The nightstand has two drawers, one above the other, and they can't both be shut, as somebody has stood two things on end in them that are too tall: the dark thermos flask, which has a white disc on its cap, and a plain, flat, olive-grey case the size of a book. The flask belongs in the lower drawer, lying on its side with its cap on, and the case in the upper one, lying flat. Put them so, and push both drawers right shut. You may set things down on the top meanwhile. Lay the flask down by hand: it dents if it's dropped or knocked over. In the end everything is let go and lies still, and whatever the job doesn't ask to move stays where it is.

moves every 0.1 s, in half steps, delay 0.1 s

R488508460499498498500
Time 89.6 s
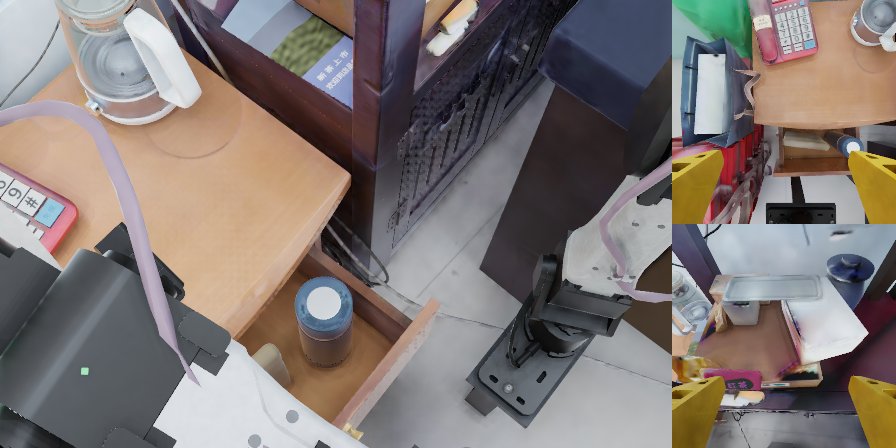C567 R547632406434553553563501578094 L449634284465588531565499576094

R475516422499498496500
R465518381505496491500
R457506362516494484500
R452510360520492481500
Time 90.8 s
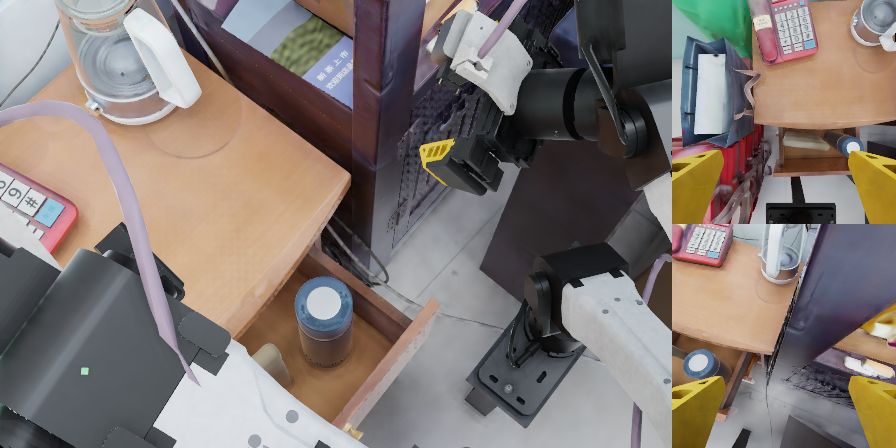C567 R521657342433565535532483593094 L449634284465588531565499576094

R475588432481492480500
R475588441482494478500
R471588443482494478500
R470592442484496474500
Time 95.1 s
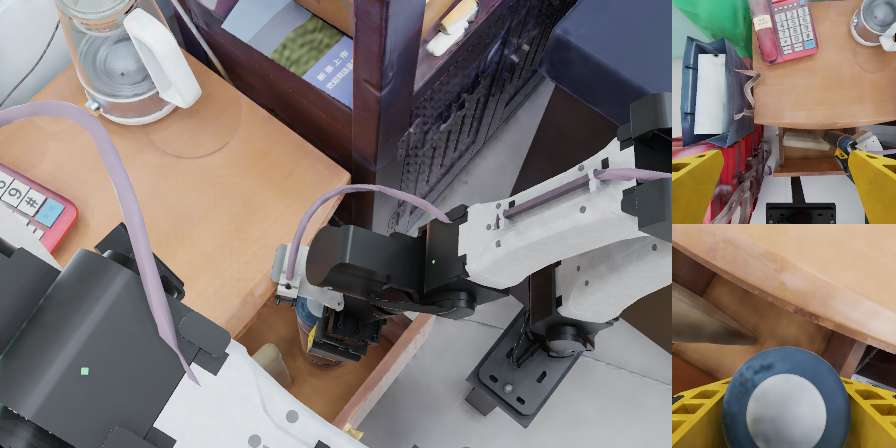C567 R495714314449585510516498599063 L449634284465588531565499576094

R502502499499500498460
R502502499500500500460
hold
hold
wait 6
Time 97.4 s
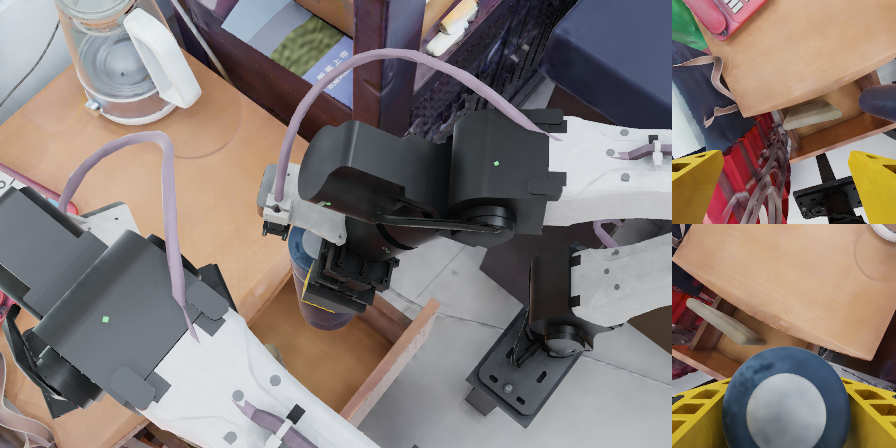C567 R499670319453588513523498597063 L458657289482597518592510538094

R574466561511482488490 L523564502469570507500
R570488551511470488490 L523564502471570506494
R567502546511462491490 L523566502470570504494
R564520540511458491490 L523568502468570503491
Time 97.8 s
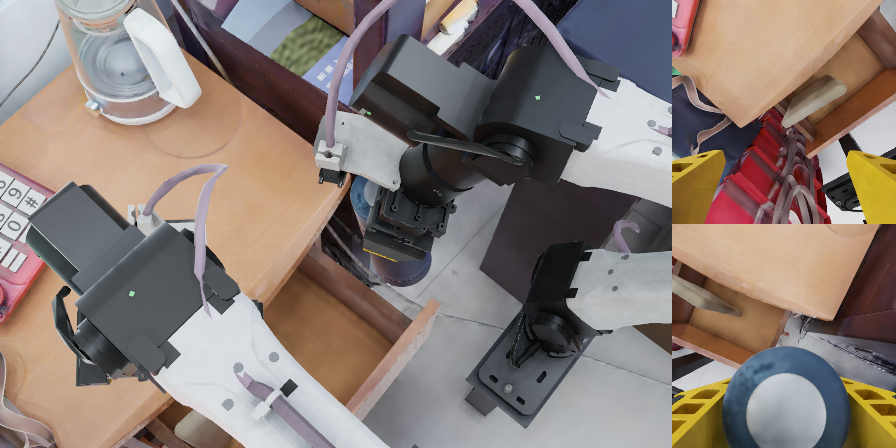C567 R512671329465593514522494597063 L462667291486599509599513507090

R569538537510458487490 L523570502469570500494
R566544533508456488490 L521574501467570498492
R565546535508456488490 L523574499469570497494
R551538533512452493490 L521572501469570497491
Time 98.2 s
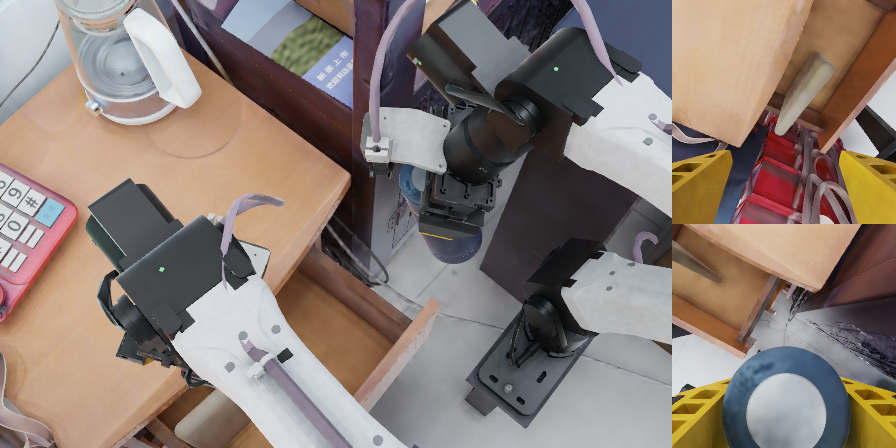C567 R527682337474596510508492599063 L468681293490599497594509466078

R536530535516446494490 L521568501468568495494
R514508530518448500490 L513556503472562497492
R501496520517452502490 L505546503477556501494
R492488512514466504490 L497526505487542503486
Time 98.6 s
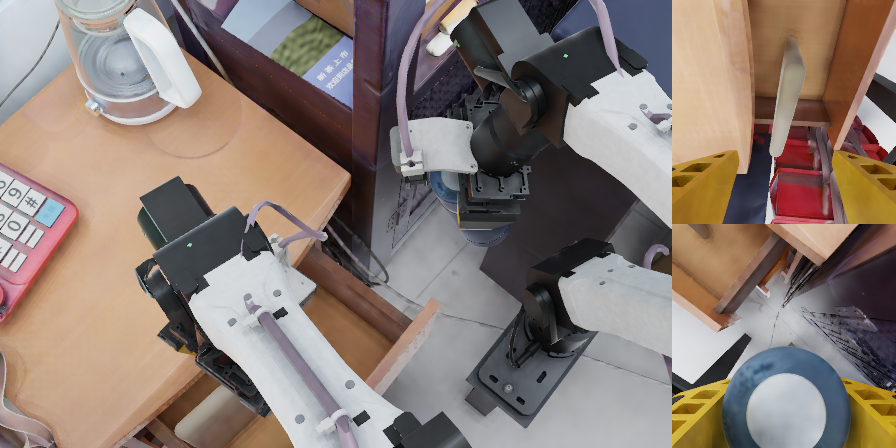C567 R533687341476597509489488599063 L473691294490599487580500440069

R491488508509480505490 L494514502490532503489
R492486506507490505490 L493506504495520504495
R492486506505494506490 L496506501497512503500
R492486506505496506490 L498504501497508503500
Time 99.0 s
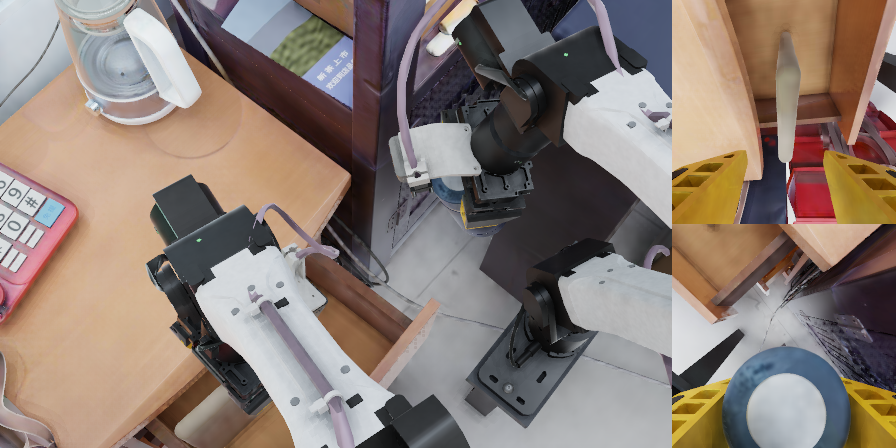C567 R533688341476597509479486597063 L473693295487598485571499429057

R492486506505498506490 L498504501497506503500
R492486506505498506490 L497502503
R495486507505500503490
R495488507505500503490
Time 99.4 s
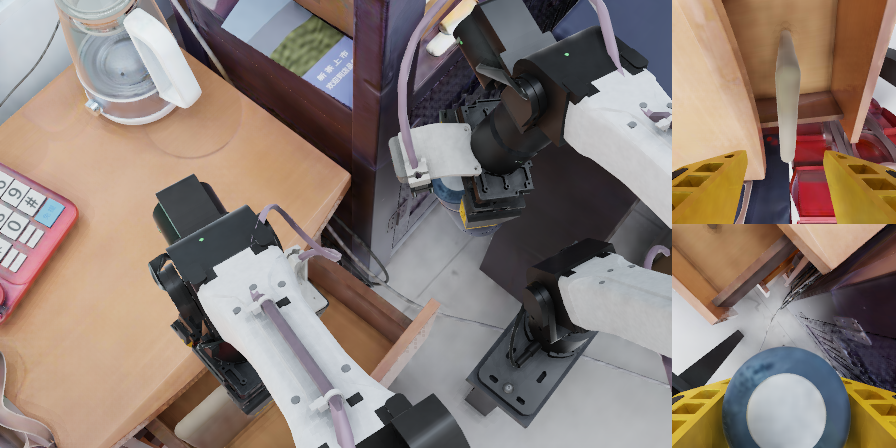C567 R532687341474596509478485596063 L472694295486598485569499428057

R496490508
R497490505
R497492505
R498492504
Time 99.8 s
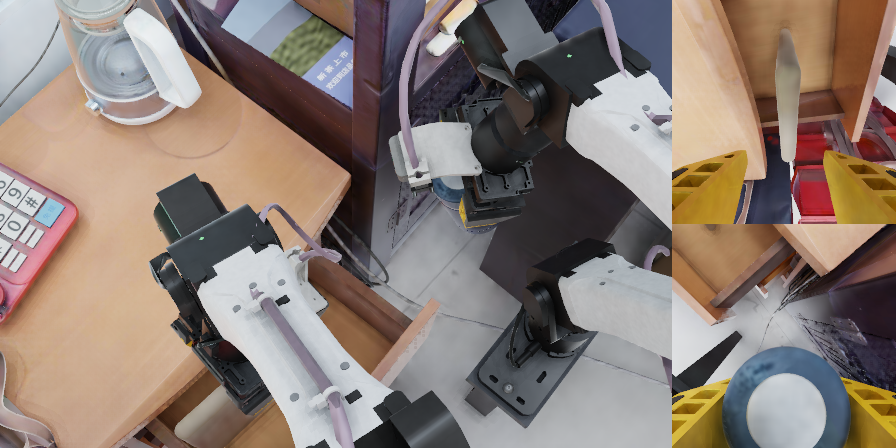C567 R532687341473596510478484596063 L472694295486598484569498427057

R498492504
R498494504
R500496503
hold
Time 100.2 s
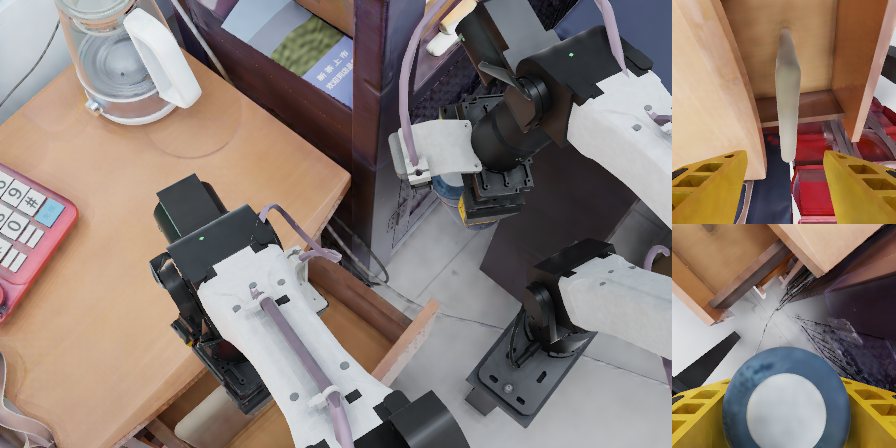C567 R532686342473596511478483596063 L472694295486598484569498427057

hold
L508526488496498495490
L514552476491498492490
L514562476491498492495
L507556486496496495500
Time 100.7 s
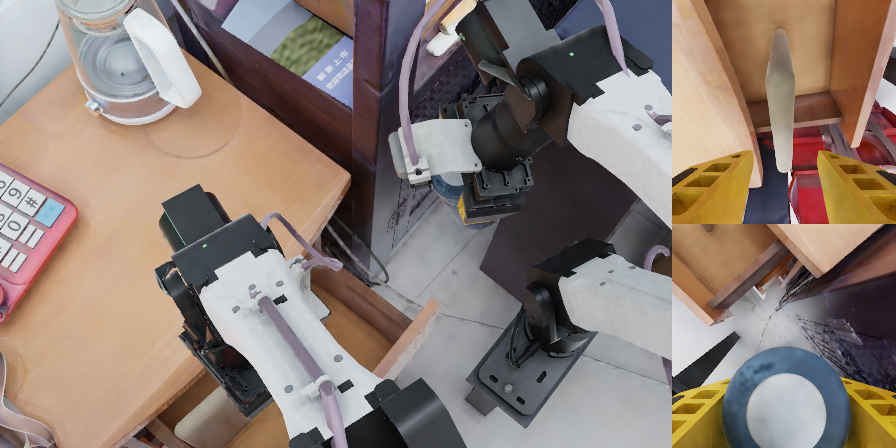C567 R532686342473596511478483596063 L474701293488597481569494427047

L500546497
L502544499
L498532504503498500500
L495520509507498502500
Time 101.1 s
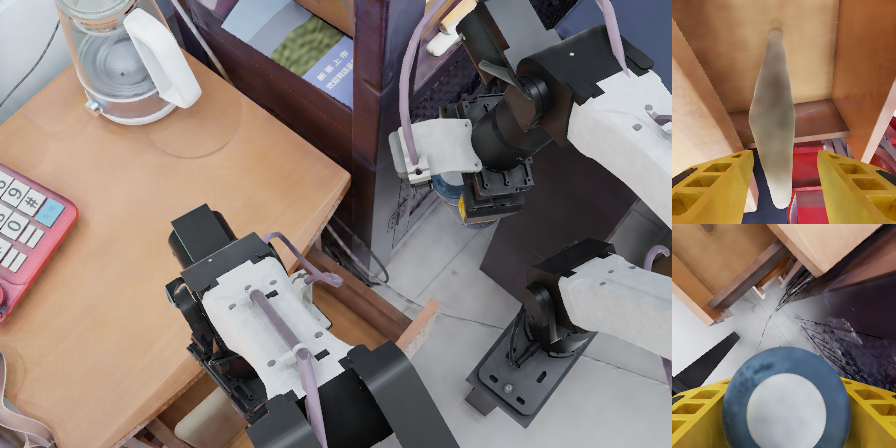C567 R532686342473596511478483596063 L473709293487597482569495427047

L495508509507498502500
L498502501
hold
hold
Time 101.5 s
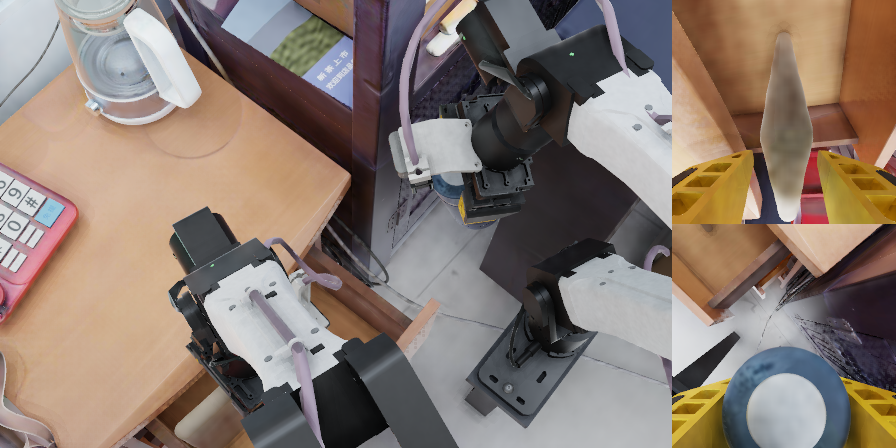C567 R532686342473596511478483596063 L472709295486598484569498427047

hold
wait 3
L501498502500498500460
L501498502500498500460
L501498502500498500475
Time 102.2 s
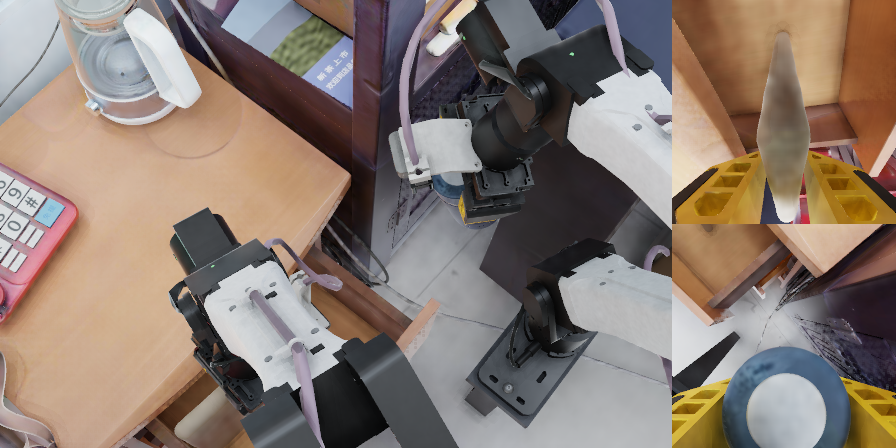C567 R532686342473596511478483596063 L472709295485598484569498427021

L498498501500498500480
L498498501500500500480
L500498503500500500480
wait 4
L508478506507502505490
L517458512515504511490
